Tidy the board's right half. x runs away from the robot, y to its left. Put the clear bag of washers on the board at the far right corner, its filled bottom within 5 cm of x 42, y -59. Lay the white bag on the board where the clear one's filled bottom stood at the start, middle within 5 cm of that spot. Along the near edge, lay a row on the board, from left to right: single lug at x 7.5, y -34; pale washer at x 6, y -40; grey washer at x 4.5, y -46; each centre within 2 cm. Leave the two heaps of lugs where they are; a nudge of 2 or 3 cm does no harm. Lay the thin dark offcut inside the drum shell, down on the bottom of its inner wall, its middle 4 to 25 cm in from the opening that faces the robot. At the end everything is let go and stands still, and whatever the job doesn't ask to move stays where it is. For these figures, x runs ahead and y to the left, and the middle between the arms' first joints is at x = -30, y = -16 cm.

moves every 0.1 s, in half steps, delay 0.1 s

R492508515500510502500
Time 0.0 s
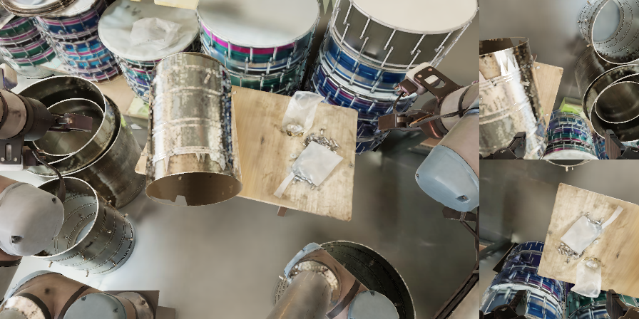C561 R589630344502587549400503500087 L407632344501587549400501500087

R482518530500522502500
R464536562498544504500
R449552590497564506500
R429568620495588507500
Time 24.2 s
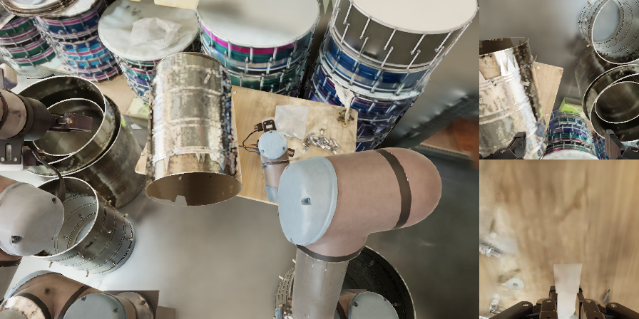C561 R534732389516587547405500532023 L407632344501587549400501500087

R500506498500500500516
hold
hold
hold
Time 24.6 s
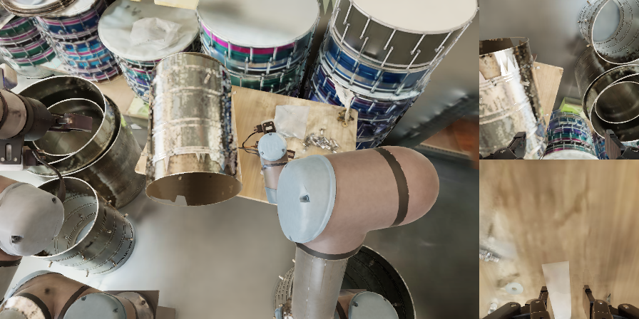C561 R534733389516587548405500531040 L407632344501587549400501500087

hold
R499484490
R496468481
R506442454496504503500
R517422430491508505500
R557434400474522515500
R592452376459536523500
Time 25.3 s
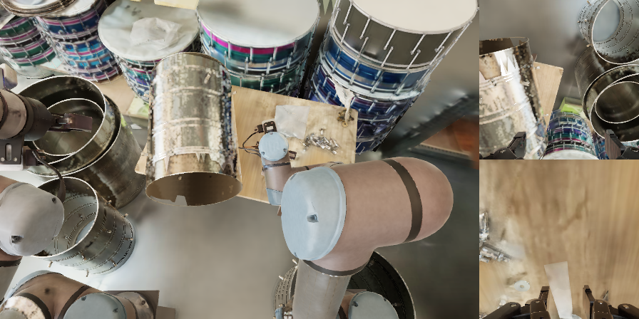C561 R535727384516588546406500533040 L407632344501587549400501500087

R624474360448546530493
R641488352441552535493
R638496358444552533491
R631500367446550532490
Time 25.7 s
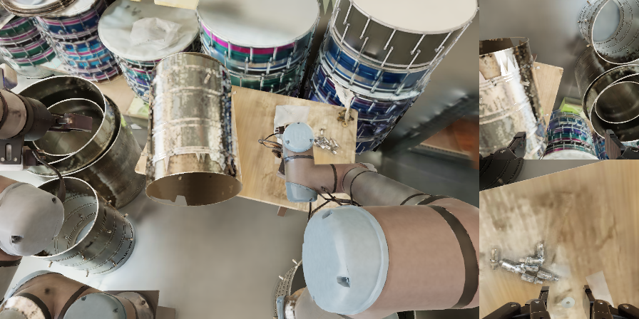C561 R548723369512596525412498548038 L407632344501587549400501500087

R604502392456540527495
R581502415465532522500
R553500444478520513500
R532498466487512508500
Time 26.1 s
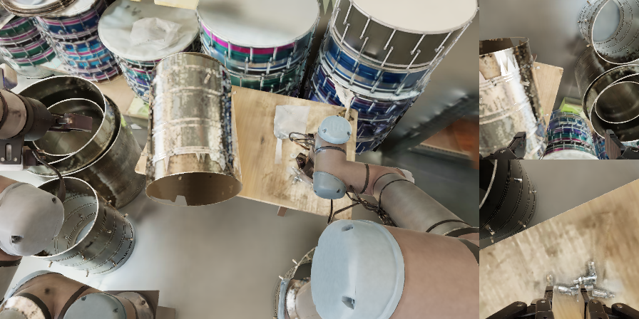C561 R562724355503600505423499563030 L407632344501587549400501500087

R516498482493506505500
R509498491
R504498497
hold
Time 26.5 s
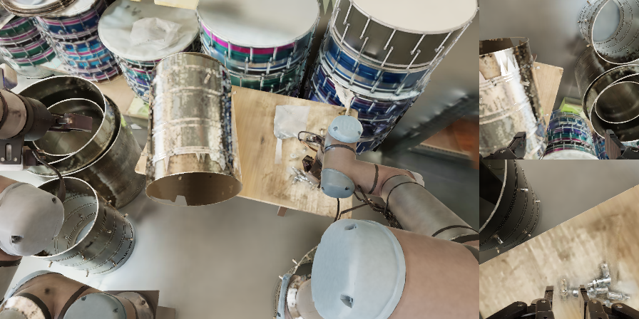C561 R565724352500600500425500566030 L407632344501587549400501500087

hold
hold
hold
hold
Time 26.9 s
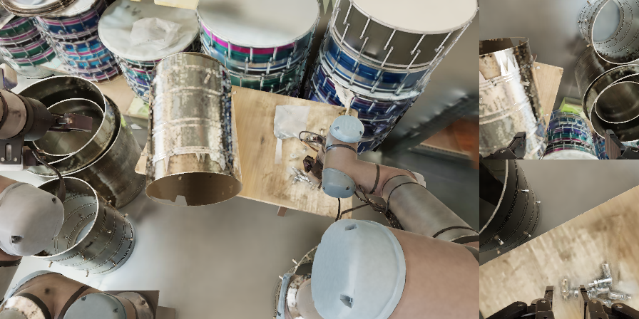C561 R565724352500600500425500566030 L407632344501587549400501500087

hold
R498514500
R496530500
R496554500500498498500
R494574497
R494576497
R497570496
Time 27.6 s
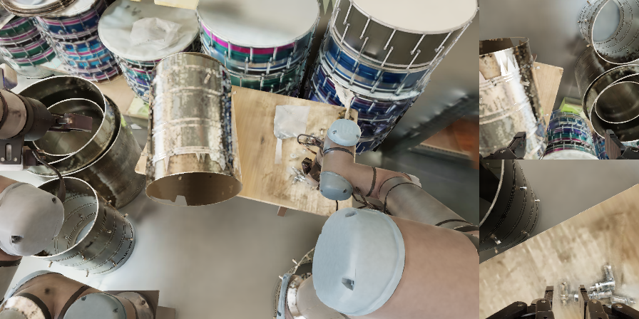C561 R565729352500600500425500566030 L407632344501587549400501500087

R499550496
R499534496
R500520498
R500512498
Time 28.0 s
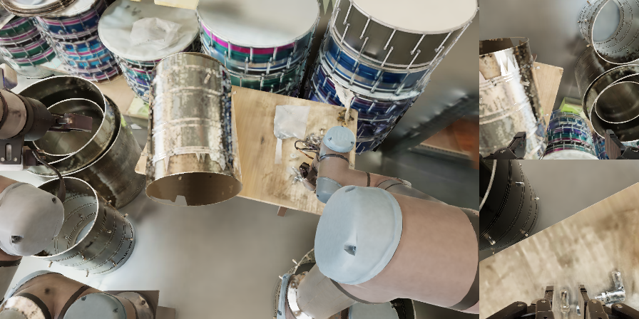C561 R564735352501600500425500566030 L407632344501587549400501500087

R500506498
R500504498
hold
hold
